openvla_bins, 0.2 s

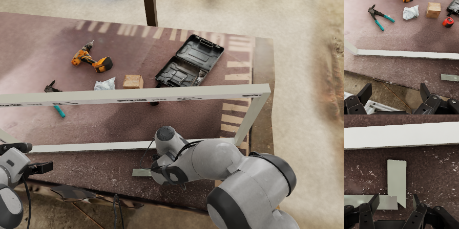R -20 247 1164, 2 51 86, 100 1 -3, 67. L -476 181 827, -1 2 100, 100 -8 1, 88. Camera 1193, -2 -49 -87

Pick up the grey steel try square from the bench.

128 128 128 128 128 128 193 128 128 128 128 128 128 255
